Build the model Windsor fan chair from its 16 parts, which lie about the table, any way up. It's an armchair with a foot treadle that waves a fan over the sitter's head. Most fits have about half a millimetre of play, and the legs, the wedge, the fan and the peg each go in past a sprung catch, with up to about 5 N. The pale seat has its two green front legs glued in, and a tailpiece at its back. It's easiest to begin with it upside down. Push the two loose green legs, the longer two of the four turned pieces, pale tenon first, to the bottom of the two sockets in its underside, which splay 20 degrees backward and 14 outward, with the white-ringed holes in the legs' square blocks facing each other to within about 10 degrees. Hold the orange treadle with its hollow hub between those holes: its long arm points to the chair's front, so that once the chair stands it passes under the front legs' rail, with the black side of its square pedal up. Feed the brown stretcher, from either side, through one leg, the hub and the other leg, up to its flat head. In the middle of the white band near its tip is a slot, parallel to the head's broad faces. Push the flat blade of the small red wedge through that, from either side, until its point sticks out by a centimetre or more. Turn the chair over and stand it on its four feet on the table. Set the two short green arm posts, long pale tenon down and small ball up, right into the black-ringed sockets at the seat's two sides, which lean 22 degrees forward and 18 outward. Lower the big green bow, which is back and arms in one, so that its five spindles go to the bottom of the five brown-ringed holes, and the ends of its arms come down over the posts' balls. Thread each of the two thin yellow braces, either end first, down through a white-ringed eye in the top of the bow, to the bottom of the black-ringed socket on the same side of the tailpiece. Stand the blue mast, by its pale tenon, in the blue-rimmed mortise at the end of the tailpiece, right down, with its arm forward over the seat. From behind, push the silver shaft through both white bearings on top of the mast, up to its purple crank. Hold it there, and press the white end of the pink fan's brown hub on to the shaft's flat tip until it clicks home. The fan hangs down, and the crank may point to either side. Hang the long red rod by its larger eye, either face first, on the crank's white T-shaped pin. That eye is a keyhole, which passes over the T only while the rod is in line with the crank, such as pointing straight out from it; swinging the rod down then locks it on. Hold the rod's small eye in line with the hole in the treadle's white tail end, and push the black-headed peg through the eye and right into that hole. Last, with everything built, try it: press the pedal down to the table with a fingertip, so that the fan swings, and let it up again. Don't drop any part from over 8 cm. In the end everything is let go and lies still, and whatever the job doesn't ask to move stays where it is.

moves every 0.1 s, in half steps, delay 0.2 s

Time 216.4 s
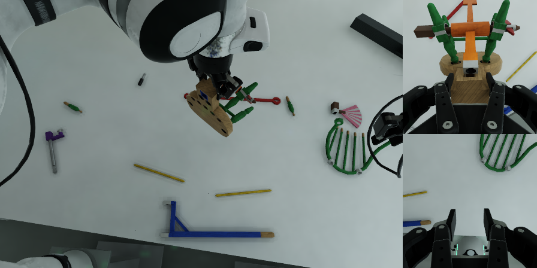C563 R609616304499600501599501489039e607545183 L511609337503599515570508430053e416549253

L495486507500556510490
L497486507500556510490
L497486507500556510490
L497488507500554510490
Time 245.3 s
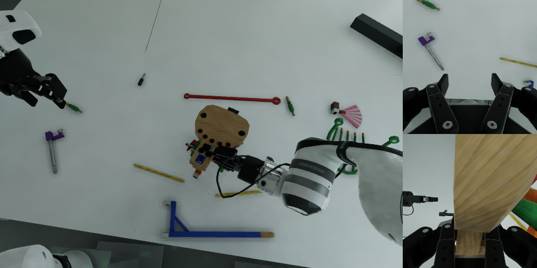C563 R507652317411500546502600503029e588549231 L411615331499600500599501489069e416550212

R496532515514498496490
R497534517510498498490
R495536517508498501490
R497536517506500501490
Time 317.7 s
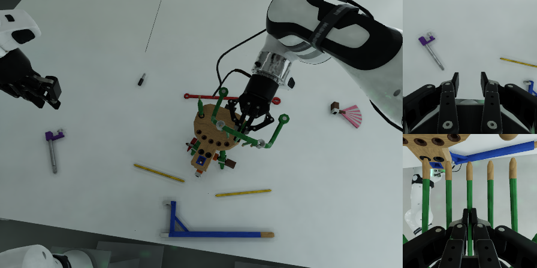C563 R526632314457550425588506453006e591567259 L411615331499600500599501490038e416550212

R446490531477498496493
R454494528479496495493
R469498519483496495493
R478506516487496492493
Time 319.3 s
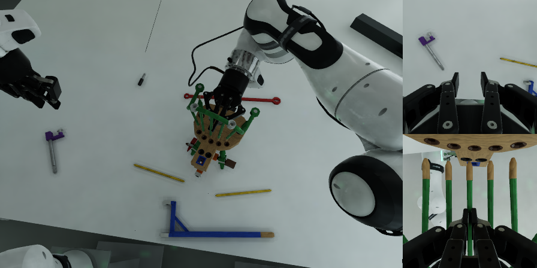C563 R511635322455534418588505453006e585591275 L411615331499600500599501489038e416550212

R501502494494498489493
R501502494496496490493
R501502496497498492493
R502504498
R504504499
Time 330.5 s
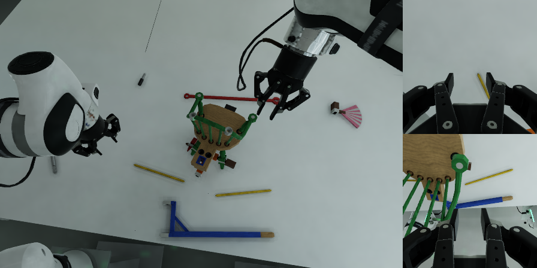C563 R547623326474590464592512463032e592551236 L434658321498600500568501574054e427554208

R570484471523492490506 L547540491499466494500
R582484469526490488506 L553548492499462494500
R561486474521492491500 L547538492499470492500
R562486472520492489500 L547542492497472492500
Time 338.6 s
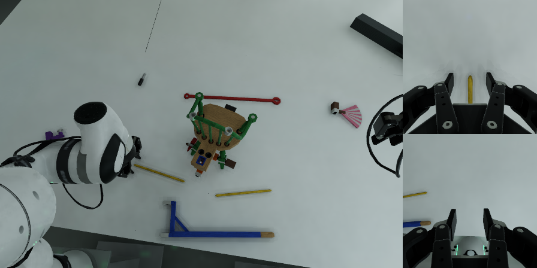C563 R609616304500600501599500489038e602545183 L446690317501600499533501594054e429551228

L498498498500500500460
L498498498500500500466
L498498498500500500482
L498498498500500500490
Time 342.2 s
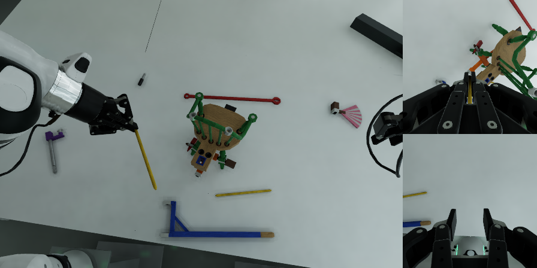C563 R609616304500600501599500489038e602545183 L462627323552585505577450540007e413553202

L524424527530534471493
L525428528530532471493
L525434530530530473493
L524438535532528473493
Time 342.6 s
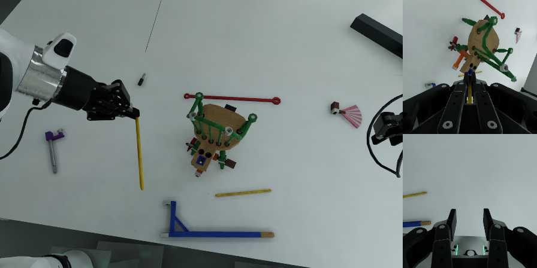C563 R609616304500600501599500489038e602545183 L466615324564577507575436519007e409552202

L524440537532528473493
L524442539534526472493
L525446541534526474493
L525450545536524474493
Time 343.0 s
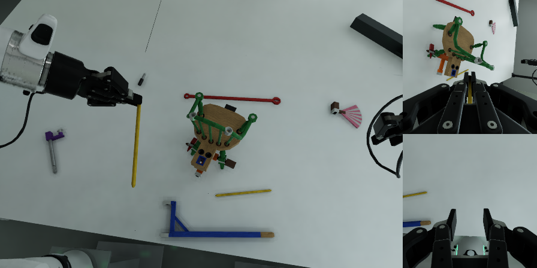C563 R609616304500600501599500489038e602545183 L471601325577563508564424490007e404552202

L526454547536522474493
L526458551536520474493
L526460551536518474493
L527464552538516474493
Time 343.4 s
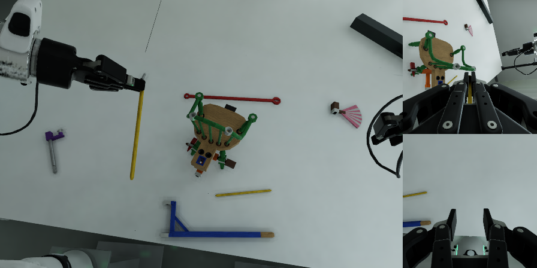C563 R609616304500600501599500489038e602545183 L475589326586549509549420465007e401551202

L527466554539514476493
L525470555541512475493
L525472557541510475493
L525474557543508475493
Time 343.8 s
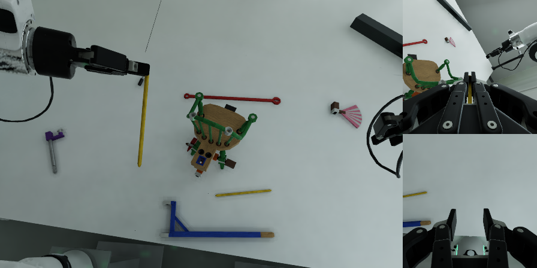C563 R609616304500600501599500489038e602545183 L479580327594534509533424443007e398550204

L526476559543506475493
L527480558543504477493
L527482558541502477493
L527486558541500477493
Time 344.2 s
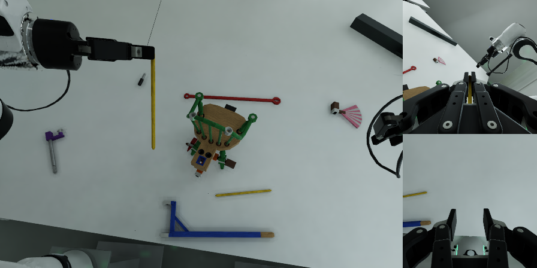C563 R609616304500600501599500489038e602545183 L483571329598517509518437424007e396549207

L527488558543500477493
L527496558541498477493
L528504560541496477493
L522522559530494483493
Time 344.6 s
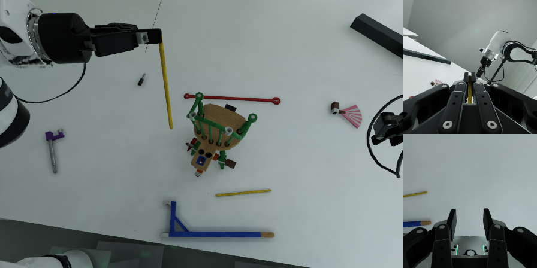C563 R609616304500600501599500489038e602545183 L488564331600501509508456410007e396548210

L517538556519494489493
L512548553511494494493
L508552547506494497493
L503556544
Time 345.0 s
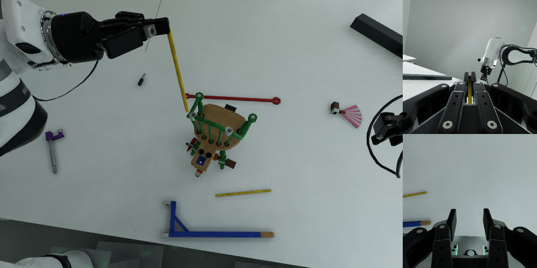C563 R609616304500600501599500489038e602545183 L491562333599489508504472404007e396547215

L500556540496494503493
L500552538494494503493
L500548536494494503493
L499546535494494503493
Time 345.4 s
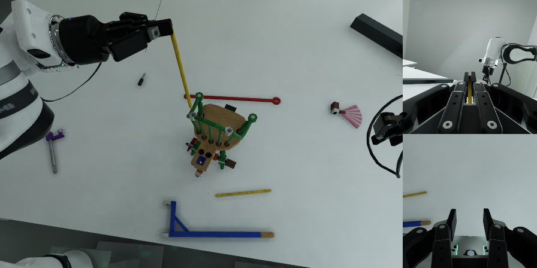C563 R609616304500600501599500489038e602545183 L492563335599487507504476403007e396547217

L499546535494494503493
L499546535494494503493
L499540533494496503493
L500530526496496503493
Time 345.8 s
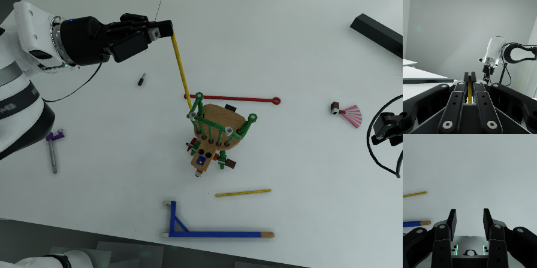C563 R609616304500600501599500489038e602545183 L491565335599487508504476403007e397547218

L499514516
L499500508
L500490502
L500488500
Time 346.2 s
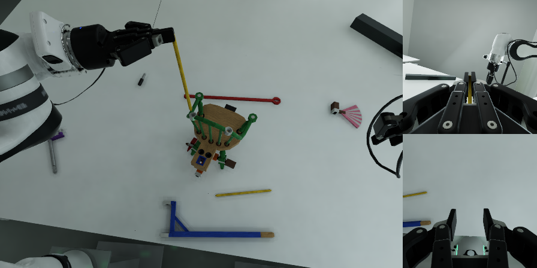C563 R609616304500600501599500489038e602545183 L491571339599488510506473404007e397546221

L500488498
L500492498
L499496496
L499500496
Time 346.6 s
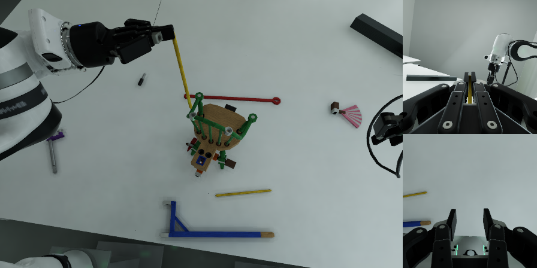C563 R609616304500600501599500489038e602545183 L491570340599488510507474404007e397546222

L499502496
L499502496
L499502496
L499502496
L499502496
L499502496
L499502496
L499502496
L499502496
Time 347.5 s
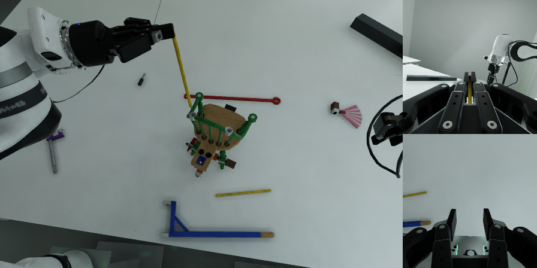C563 R609616304500600501599500489038e602545183 L491569340599488510507474404007e397546221

L499504496
L498504498
L498504498
L498504498
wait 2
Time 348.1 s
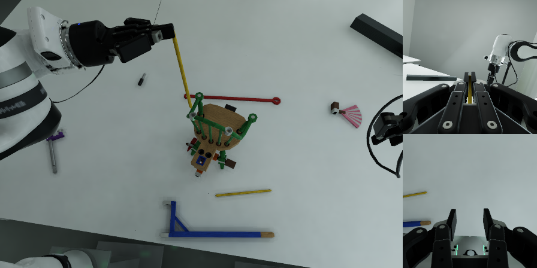C563 R609616304500600501599500489038e602545183 L492569340599488510507474404007e397546221

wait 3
L502504498
L502506498
L503512495
L505516495498500500493
L504514497
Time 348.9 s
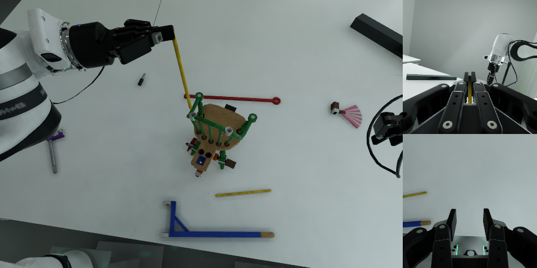C563 R609616304500600501599500489038e602545183 L492570339599488510507474404007e397546221

L504514497
L504512499
L504510499
L506508499
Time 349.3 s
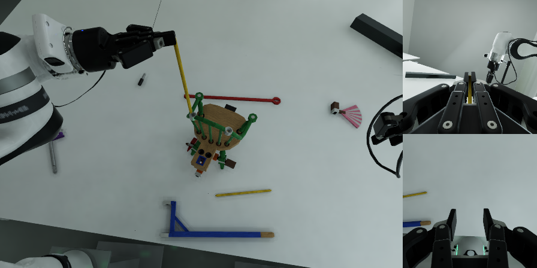C563 R609616304500600501599500489038e602545183 L492572338599489510507472404007e397546221

L504506501
L504504501
L503502504
L503500504
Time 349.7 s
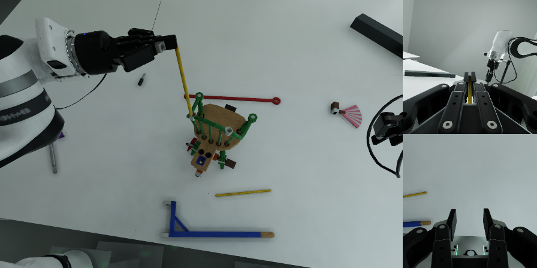C563 R609616304500600501599500489038e602545183 L492573338599490510506471404007e398546221

L503498504
L503498504
L503498504
L503498504
L503498504
L503498504
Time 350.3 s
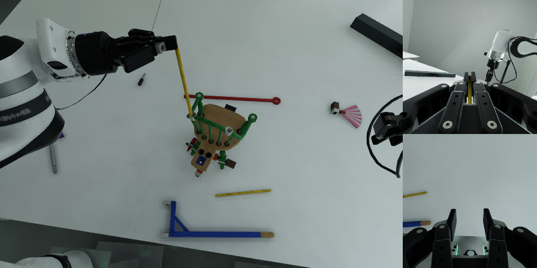C563 R609616304500600501599500489038e602545183 L492574338599490510506472404007e398546221

L503498504
hold
hold
L502502502
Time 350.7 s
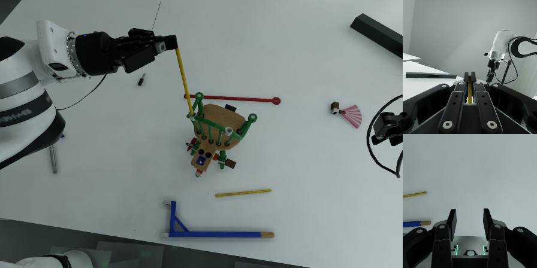C563 R609616304500600501599500489038e602545183 L492574338599489510507473404007e398546221

L504506499
L504512499
L504516497
L504516497
L504518497
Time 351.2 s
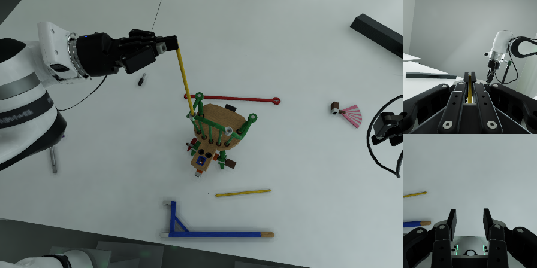C563 R609616304500600501599500489038e602545183 L493574338599489510507473404007e398546221

L504518497
L504516499
L504518499
L506518499
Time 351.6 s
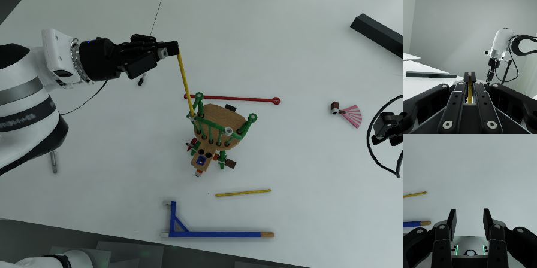C563 R609616304500600501599500489038e602545183 L493577337599489511507473404007e398546221

L506518499
L506520499
L506520499
L504518499
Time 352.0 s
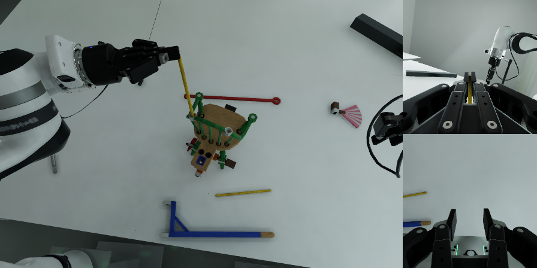C563 R609616304500600501599500489038e602545183 L493579336599489511508473404007e398546221

L506520499
L506520501
L506518501
L506520501
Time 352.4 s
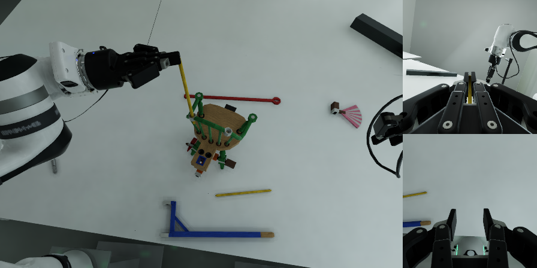C563 R609616304500600501599500489038e602545183 L494581335599489511508473404007e398546221

L506520501
L506518501
L506520499
L508520499
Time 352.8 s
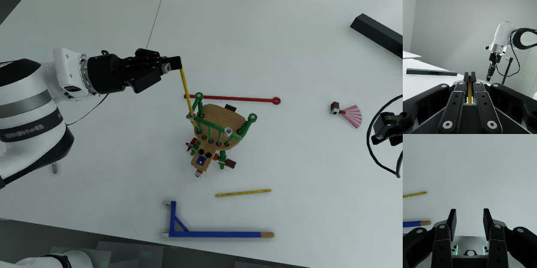C563 R609616304500600501599500489038e602545183 L494584335599489511508473404007e398546221

L506518499
L508518499
L506518499
L506516499
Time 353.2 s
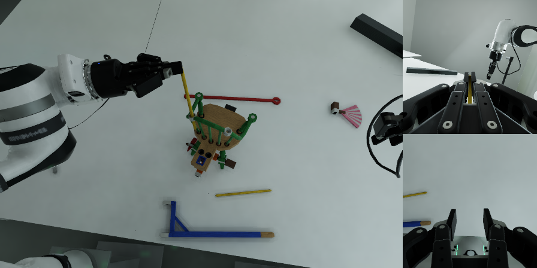C563 R609616304500600501599500489038e602545183 L494587334599489512508473404007e398546222

L506518499
L506518499
L506518499
L506518499
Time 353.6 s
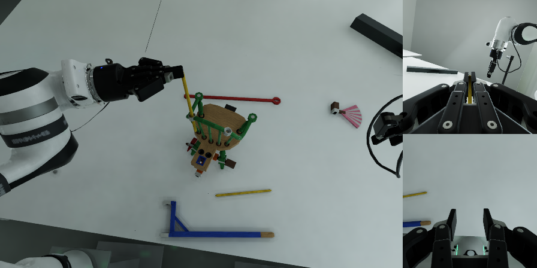C563 R609616304500600501599500489038e602545183 L495589334599490512509473404007e398546222

L508518499
L508516499
L508516497
L506516497
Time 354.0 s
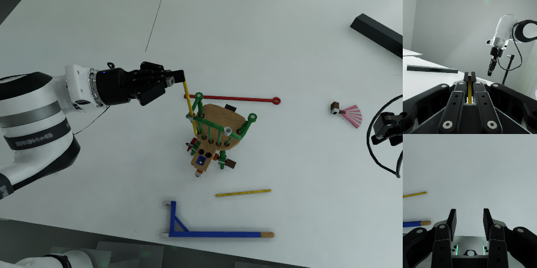C563 R609616304500600501599500489038e602545183 L495592333599490512509473404007e398546223

L506516497
L506516497
L506518497
L506516497
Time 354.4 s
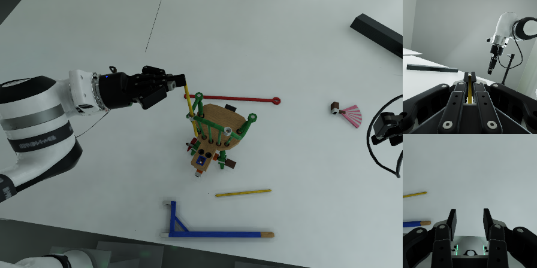C563 R609616304500600501599500489038e602545183 L495594332599490512509473404007e399546223

L506516497
L506516497
L506514499
L508516499
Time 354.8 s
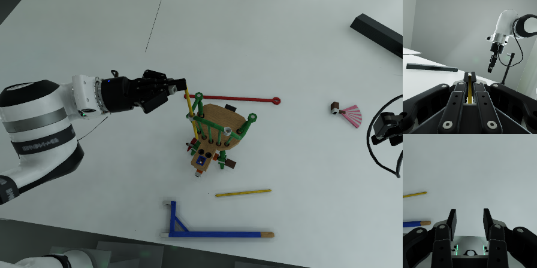C563 R609616304500600501599500489038e602545183 L496597332599490512509473404007e399545224

L508516499
L508516497
L508516497
L506516497
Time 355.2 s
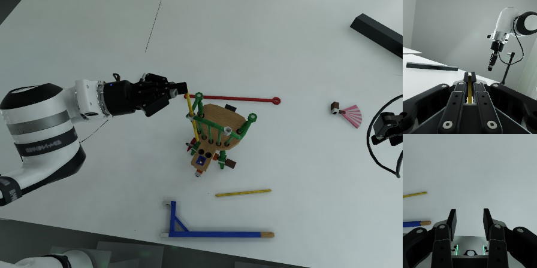C563 R609616304500600501599500489038e602545183 L496600331599490512509473404007e399545225

L506514497
L506516497
L508516497
L508516497
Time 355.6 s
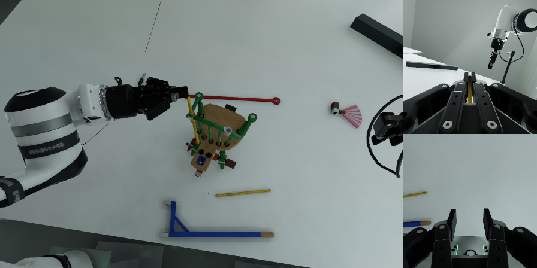C563 R609616304500600501599500489038e602545183 L496602331599490512509473404007e399545226

L508516497
L506516497
L506514499
L506514499
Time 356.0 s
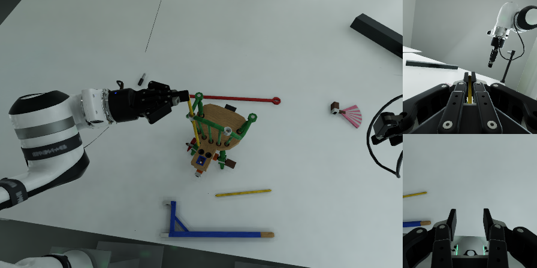C563 R609616304500600501599500489038e602545183 L497605330599490512509473404007e400545227

L508516497
L508512497
L506510499
L506508499
